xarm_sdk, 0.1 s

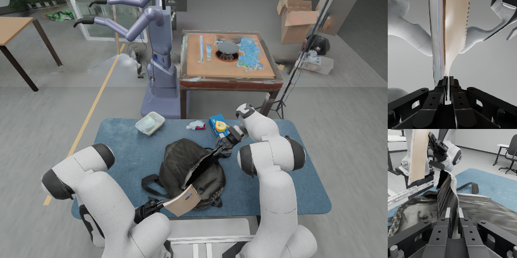R 493 -62 181, -52 78 -35, 81 58 11, 9. L 173 201 248, 20 -73 65, 98 21 -6, 3. Camera -98 78 1133, 62 -1 -78, 2 -100 3
right.set_servo_cartesian([492.8, -61.6, 181.1, 163.0, -68.8, 141.8])
right.set_gripper_position(93)
left.set_servo_cartesian([172.5, 200.5, 248.1, -5.6, 49.2, -82.0])
left.set_gripper_position(30)

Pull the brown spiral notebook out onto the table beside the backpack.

right.set_servo_cartesian([492.9, -61.6, 181.1, 162.9, -68.7, 141.8])
right.set_gripper_position(4)
left.set_servo_cartesian([172.0, 246.7, 254.4, -1.5, 49.2, -75.8])
left.set_gripper_position(0)
